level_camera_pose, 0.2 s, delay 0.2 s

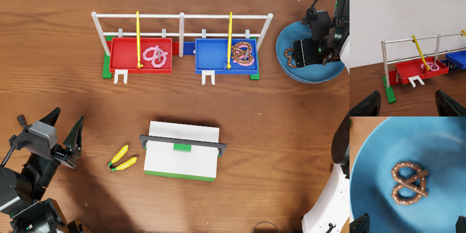R 358 816 470, -6 92 39, 99 -1 17, 76. L -223 662 231, 36 4 93, 93 0 -36, 51. Camera 901, -1 94 33, 100 1 0
R590704367494592539599499517076 L444666308536504593593500464051

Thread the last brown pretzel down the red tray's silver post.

R589708369490592538598502520074
